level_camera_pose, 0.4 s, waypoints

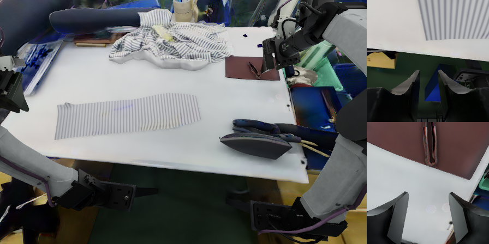R 318 448 432, -12 87 48, 97 1 22, 61. L -563 390 246, 1 100 0, 100 -1 10, 27. Camera 548, -5 91 42, 100 5 0
R580612358488587548597501522061 L359597312501600500600499510027

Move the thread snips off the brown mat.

R578617366487585550597501524060 L359599312501600499600499509028
